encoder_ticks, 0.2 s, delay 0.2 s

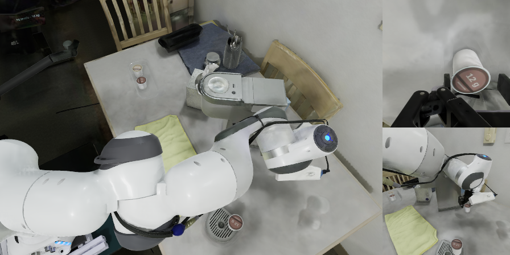R joints -40 68 39 -64 -20 126 -73, 762 -159 46, 13 30 -95, -87 49 3, 64. Camera 291 -336 888, 27 44 -86, 86 -51 0
1589,2823,2495,1324,1819,3477,1214,64

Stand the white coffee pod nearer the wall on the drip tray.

1598,2820,2480,1321,1814,3499,1221,64
